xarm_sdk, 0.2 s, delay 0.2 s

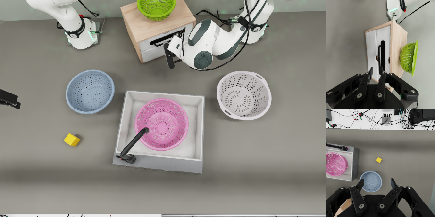R 616 -519 439, -1 3 -100, 4 -100 -3, 89. L 194 60 199, -72 -25 -65, -60 -25 76, 28. Camera 843 23 1026, -34 -3 -94, 1 100 -4
right.set_servo_cartesian([616.0, -519.1, 439.4, -178.3, 0.4, 2.3])
right.set_gripper_position(850)
left.set_servo_cartesian([193.8, 60.3, 198.8, 130.6, 1.5, -69.5])
left.set_gripper_position(272)

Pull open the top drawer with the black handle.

left.set_servo_cartesian([182.5, 49.1, 192.4, 129.8, 0.0, -69.5])
left.set_gripper_position(277)
